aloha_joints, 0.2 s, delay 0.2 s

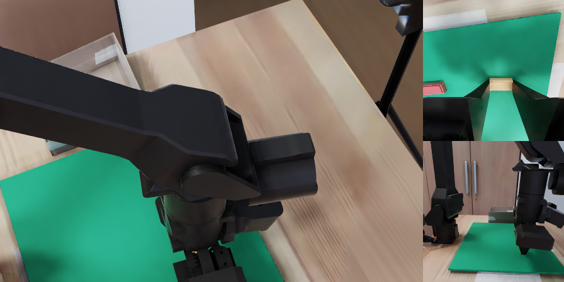R joints -13 91 51 -51 0 -6, 237 -52 20, -3 1 -100, -11 -99 -1, 28. Camera 153 -295 692, 20 47 -86, 92 -40 0
[-0.219, 1.588, 0.883, -0.893, -0.006, -0.108, 0.32]

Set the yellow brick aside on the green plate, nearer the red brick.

[-0.215, 1.568, 0.909, -0.937, -0.006, -0.104, 0.23]
